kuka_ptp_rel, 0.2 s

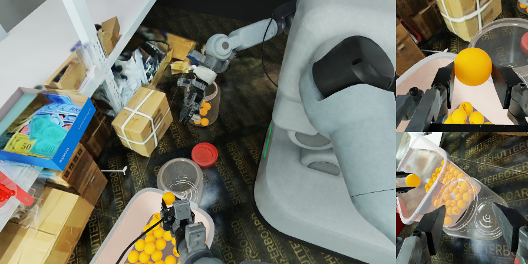R joints -46 51 -19 111 78 -42 4, 358 84 322, 18 81 -56, 58 -55 -61, 54. L joints 125 -27 -50 -96 -30 -30 31, 301 362 282, 62 -62 -48, -77 -59 -23, 37. Camera 129 578 1023, 19 -54 -82, -94 -33 0

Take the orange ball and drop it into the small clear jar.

R: PTP_REL {A1 8.10, A2 5.16, A3 -9.17, A4 -2.15, A5 8.31, A6 0.28, A7 8.30}
R: GRIP(53.3)
L: PTP_REL {A1 -5.42, A2 -2.38, A3 4.82, A4 -1.73, A5 3.69, A6 -0.74, A7 -1.20}
L: GRIP(32.9)
